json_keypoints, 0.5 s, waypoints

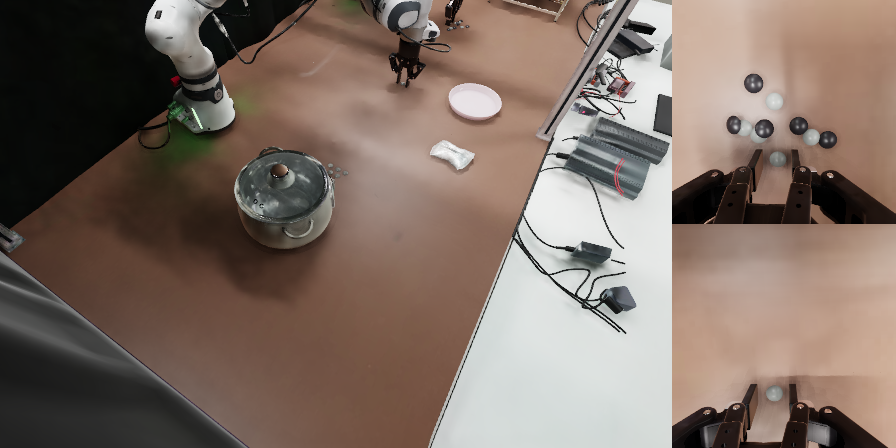R 463 0 13, 0 0 -100, 100 -4 0, 34. L 454 495 12, 0 0 -100, -7 -100 0, 32. Camera 857 -1143 855, -28 47 -84, 85 52 0
{"right": {"points": [462.8, 0.0, 132.8, 435.8, 0.6, 12.9, 489.6, -1.3, 12.8]}, "left": {"points": [453.7, 495.4, 132.2, 452.2, 469.3, 12.3, 455.7, 520.9, 12.2]}}

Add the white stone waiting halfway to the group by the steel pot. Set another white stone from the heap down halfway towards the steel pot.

{"right": {"points": [463.2, 0.2, 141.3, 453.2, 0.4, 21.3, 473.2, -0.4, 21.3]}, "left": {"points": [453.7, 492.7, 140.9, 453.2, 482.1, 21.0, 454.6, 502.3, 20.9]}}
